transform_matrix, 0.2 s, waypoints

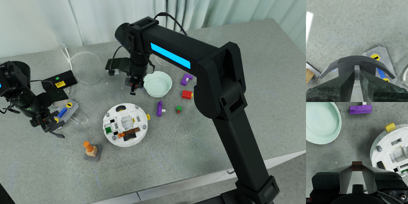R 445 -38 141, 6 16 -98, -92 40 1, 19. L 399 281 108, 0 0 -100, 93 38 0, 8. Camera 28 15 713, 50 -15 -85, -26 -96 1
right matrix: -0.399 -0.915 0.059 0.445 -0.901 0.403 0.163 -0.038 -0.173 0.011 -0.985 0.141; gripper: 0.019
left matrix: -0.378 0.926 -0.001 0.399 0.926 0.378 0.000 0.281 0.000 -0.001 -1.000 0.108; gripper: 0.008

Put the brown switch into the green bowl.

right matrix: -0.571 -0.816 0.091 0.486 -0.804 0.578 0.139 -0.087 -0.166 0.007 -0.986 0.141; gripper: 0.000
left matrix: -0.379 0.925 0.001 0.399 0.925 0.379 0.000 0.282 0.000 0.001 -1.000 0.108; gripper: 0.000
